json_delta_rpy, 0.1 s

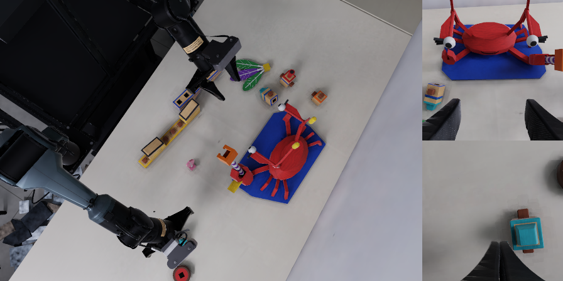R 424 -305 92, 36 8 -93, -21 -96 -16, 0. L 327 71 257, 72 -6 -70, -8 -100 1, 59. Camera 453 -195 964, -12 18 -98, 84 55 0

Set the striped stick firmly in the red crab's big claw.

{"right": {"position": {"x": 0.6, "y": 5.5, "z": 0.9}, "rotation": {"roll": 2.0, "pitch": 0.3, "yaw": -1.5}}, "left": {"position": {"x": 5.0, "y": -13.0, "z": -2.0}, "rotation": {"roll": -0.1, "pitch": -0.4, "yaw": 0.2}, "grip": 0.61}}
